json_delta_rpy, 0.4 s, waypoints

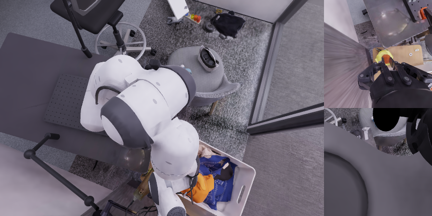R 258 -275 126, -32 13 -94, 38 92 0, 25. Camera 266 -134 1094, -7 24 -97, 96 26 0

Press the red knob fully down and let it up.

{"arm": {"position": {"x": -6.5, "y": 12.0, "z": -10.6}, "rotation": {"roll": 0.7, "pitch": 0.9, "yaw": -0.9}, "grip": 0.01}}
